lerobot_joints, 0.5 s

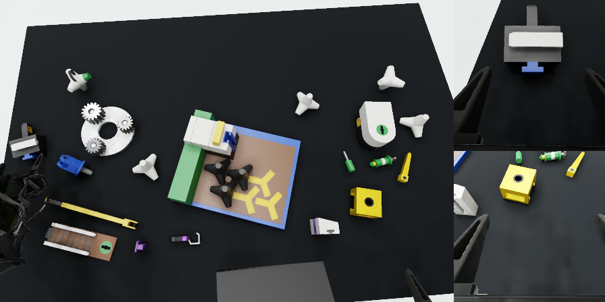R joints 0 0 -2 0 1 -1, 147 -327 147, 90 3 -43, 4 -100 1, 94. L joints 28 106 -34 -69 -18 -5, 432 504 57, 85 19 -49, 21 -98 -1, 83. Camera 230 41 677, 30 -2 -95, -7 -100 0
{"right_j1.pos": -0.1, "right_j2.pos": -0.2, "right_j3.pos": -2.0, "right_j4.pos": -0.4, "right_j5.pos": 1.5, "right_j6.pos": -0.9, "right_grip.pos": 100, "left_j1.pos": 28.1, "left_j2.pos": 106.1, "left_j3.pos": -34.5, "left_j4.pos": -68.6, "left_j5.pos": -18.2, "left_j6.pos": -4.5, "left_grip.pos": 88}

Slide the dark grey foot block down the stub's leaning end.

{"right_j1.pos": -0.1, "right_j2.pos": -0.2, "right_j3.pos": -2.0, "right_j4.pos": -0.4, "right_j5.pos": 1.5, "right_j6.pos": -0.9, "right_grip.pos": 100, "left_j1.pos": 27.3, "left_j2.pos": 110.6, "left_j3.pos": -39.6, "left_j4.pos": -67.3, "left_j5.pos": -16.8, "left_j6.pos": -5.0, "left_grip.pos": 87}
